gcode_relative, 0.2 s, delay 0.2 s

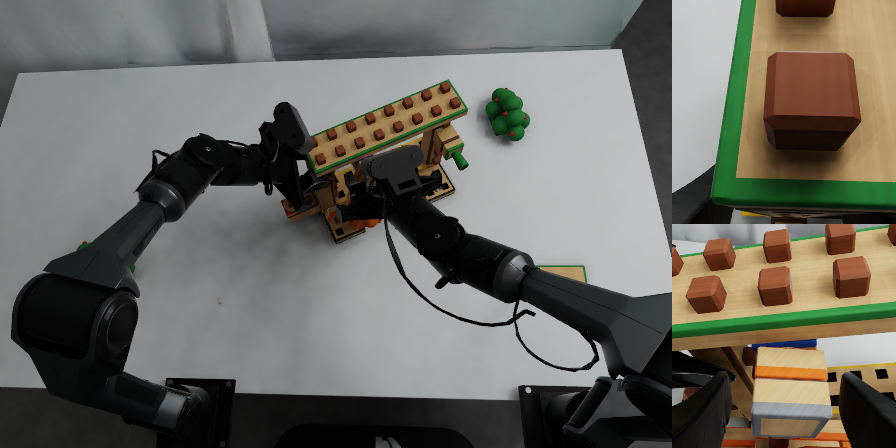R 345 5 202, 73 45 -51, 42 -89 -19, 60. L 381 92 162, 30 -64 -71, -91 -42 0, 52. Camera -2 -2 869, 37 8 -93, 2 -100 -8

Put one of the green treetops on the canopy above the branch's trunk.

T1 G91 G1 X-8.7 Y-21.6 Z2.3 A-1.3 B1.0 C0.9 S60.3
T2 G91 G1 X-4.6 Y23.3 Z5.5 A-0.6 B-0.1 C3.6 S52.0
